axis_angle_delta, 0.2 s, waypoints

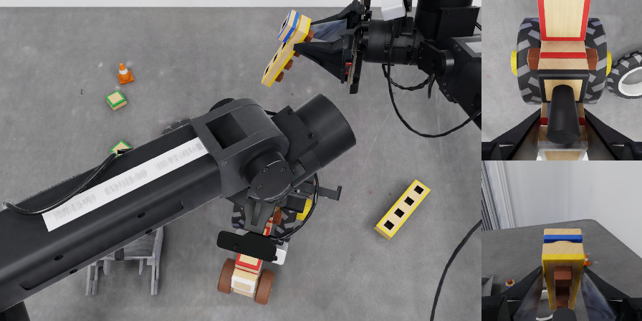R 451 -84 291, 23 96 -17, 97 -24 -1, 31. L 273 -41 200, 40 -11 -91, 27 96 0, 31. Camera -3 2 716, 51 0 -86, 1 -100 1

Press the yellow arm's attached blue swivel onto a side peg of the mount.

right position: 0.0 0.0 0.0; rotation: 0.24 -0.94 0.23 0.1; gripper: 0.0
left position: 0.1 2.5 2.6; rotation: -0.18 -0.53 -0.83 7.7; gripper: 0.0
